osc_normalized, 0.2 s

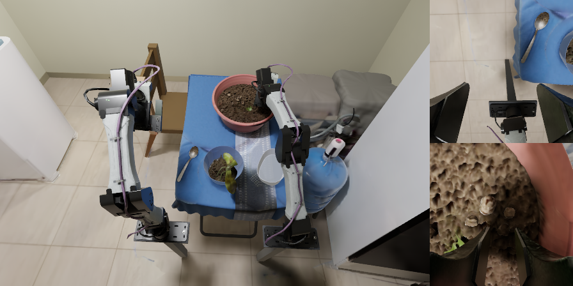R 584 -163 103, 61 -16 -78, -24 -97 1, 31. L 279 291 317, 48 -2 -88, -3 -100 1, 87. Camera -176 32 988, 52 3 -86, 4 -100 0

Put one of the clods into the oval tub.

[-0.001, 0.003, -0.004, 0.000, 0.000, 0.000, 1.00, 0.000, 0.000, 0.000, 0.000, 0.000, 0.000, -1.00]
